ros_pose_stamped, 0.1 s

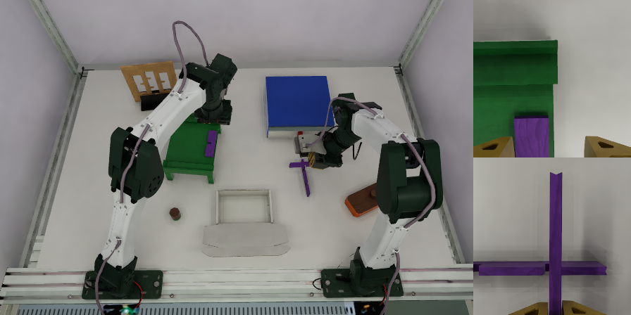R 324 -208 59, -2 42 -91, 100 7 1, 5. L 431 69 122, 25 -5 -97, -11 -99 2, 33. Camera -168 6 954, 50 0 -87, -1 -100 -1
right_pose: {position: {x: 0.3242, y: -0.2083, z: 0.0588}, orientation: {x: -0.666, y: -0.714, z: -0.152, w: 0.153}}
right_gripper: {position: 0.0046}
left_pose: {position: {x: 0.4309, y: 0.0688, z: 0.1219}, orientation: {x: 0.991, y: -0.053, z: 0.126, w: 0.017}}
left_gripper: {position: 0.0328}

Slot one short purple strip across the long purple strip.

right_pose: {position: {x: 0.3237, y: -0.2084, z: 0.0588}, orientation: {x: -0.666, y: -0.714, z: -0.151, w: 0.154}}
right_gripper: {position: 0.0000}
left_pose: {position: {x: 0.4173, y: 0.0821, z: 0.1132}, orientation: {x: 0.995, y: -0.046, z: 0.084, w: 0.003}}
left_gripper: {position: 0.0326}
